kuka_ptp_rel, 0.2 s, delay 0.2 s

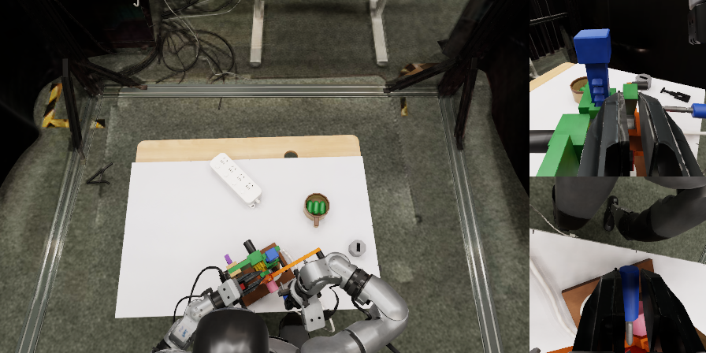R joints -46 -63 49 -20 -11 -59 74, 125 -102 194, -30 28 -91, -24 91 35, 13. L joints 7 34 -29 -34 -11 7 -21, 195 -27 228, 49 -87 -9, -87 -49 -5, 9. Camera 65 -42 1196, 38 0 -92, -3 -100 -1

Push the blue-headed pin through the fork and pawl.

R: PTP_REL {A1 -6.60, A2 0.47, A3 5.55, A4 0.58, A5 -0.19, A6 1.16, A7 -2.49}
R: GRIP(0.0)
L: GRIP(0.0)
